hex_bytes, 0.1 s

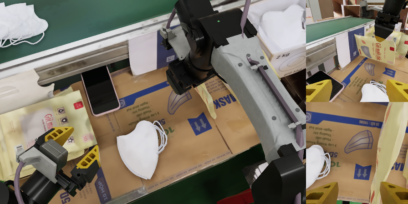R 80 629 347, -11 97 20, 85 -2 53, 45. L -140 593 186, 57 8 82, 82 -1 -57, 60. Camera 806, 0 91 42, 100 0 0

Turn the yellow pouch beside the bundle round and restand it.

86E84882D7557FF86883C8008008008008008005C1
